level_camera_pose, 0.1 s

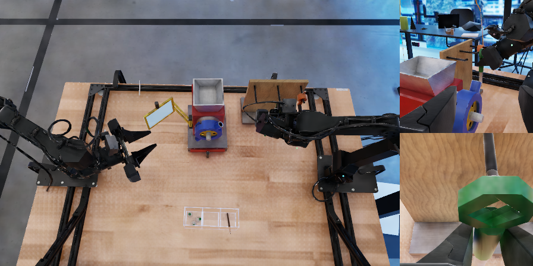R 269 850 484, 0 60 80, 100 1 -1, 15. L -140 720 317, 91 1 42, 42 0 -91, 39. Camera 1022, 0 91 43, 100 0 0
R567713371500560580600501499015 L465680329591501542542500409039

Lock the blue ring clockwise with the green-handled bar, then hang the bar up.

R567713376500560580600501498000 L465680329591501542542500409040
